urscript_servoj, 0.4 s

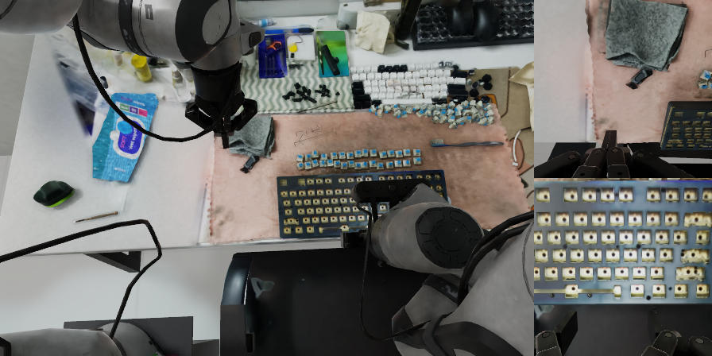R joints 88 19 -20 -169 25 191 43, 207 -111 34, 21 -2 -98, 0 -100 2, 72. L joints 4 15 -27 -132 -2 126 -23, 384 164 137, -37 -1 -93, 2 -100 0, 0. Camera 49 96 811, 35 -1 -94, -4 -100 -1
servoj([1.5277, 0.3288, -0.3478, -2.9523, 0.4320, 3.3400, 0.7545]) # right
rq_move(46) # right
servoj([0.0715, 0.2700, -0.4680, -2.3013, -0.0355, 2.1950, -0.4080]) # left
rq_move(255) # left

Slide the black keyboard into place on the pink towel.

servoj([2.4392, 0.1853, -1.1350, -3.0086, 0.7352, 3.1374, 0.5559]) # right
rq_move(45) # right
servoj([0.0698, 0.2406, -0.4622, -2.3329, -0.0432, 2.2106, -0.4024]) # left
